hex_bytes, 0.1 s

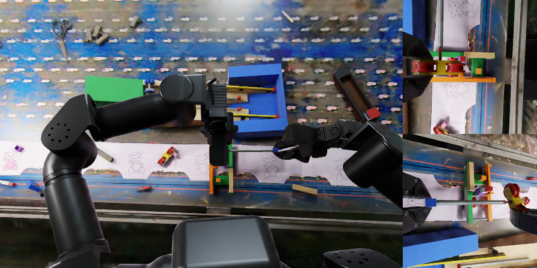R 179 933 174, -50 87 0, 0 0 100, 12. L -5 913 200, 1 99 -13, -100 1 0, 23. Camera 1102, -7 97 24, 100 7 0

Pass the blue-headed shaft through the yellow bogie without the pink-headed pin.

800800800800800800FFF7F67FA7FB7F87FD801E97
